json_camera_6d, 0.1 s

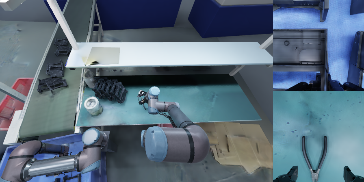R 85 108 1070, -16 34 93, -90 34 -27, 88. L -793 802 1220, -5 41 91, -98 15 -12, 13. Camera 1032, 2 -53 -85
{"right": {"position": [0.085, 0.108, 1.070], "rotation": [0.405, 0.878, -0.254, -0.901, 0.336, -0.274], "gripper": 0.088}, "left": {"position": [-0.793, 0.802, 1.220], "rotation": [0.187, 0.899, -0.396, -0.981, 0.152, -0.121], "gripper": 0.013}}

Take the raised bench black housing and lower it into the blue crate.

{"right": {"position": [0.105, 0.128, 1.075], "rotation": [0.430, 0.858, -0.281, -0.895, 0.365, -0.256], "gripper": 0.088}, "left": {"position": [-0.793, 0.802, 1.220], "rotation": [0.187, 0.899, -0.396, -0.981, 0.151, -0.120], "gripper": 0.000}}
